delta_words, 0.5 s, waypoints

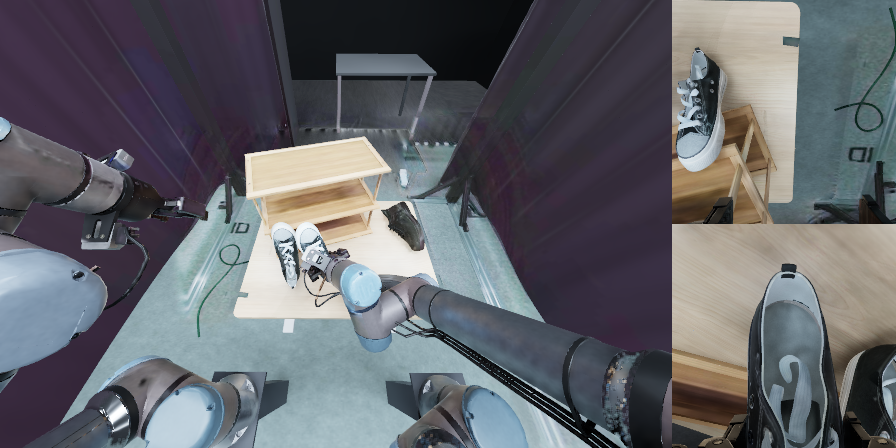R -48 604 312, -34 74 58, -81 8 -58, 68. L -356 349 294, 0 89 45, -100 0 -1, 88. Camera 763, 0 79 62, 100 0 0

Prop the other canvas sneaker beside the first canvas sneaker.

R left 16 down 11 away 24 tipaway 1 cw 12 tipleft 9 close 40
